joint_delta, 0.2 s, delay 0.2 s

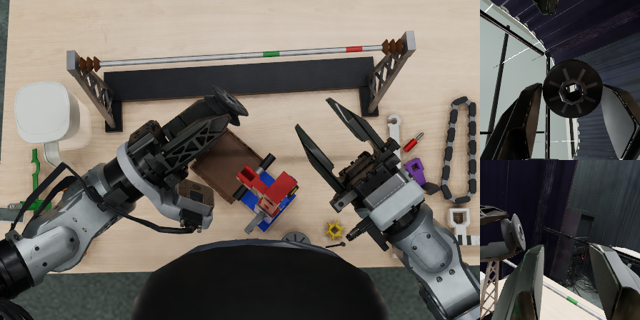R joints -2 -35 24 -19 16 -32 10, 244 -55 314, 68 67 31, 64 -74 20, 33. L joints -29 70 -58 -24 67 19 38, 254 42 305, 53 -80 28, 58 10 -81, 45. Camera 109 20 821, 18 0 -98, 2 -100 0

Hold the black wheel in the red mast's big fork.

R500500500500500500500501 L397535509431588475305455
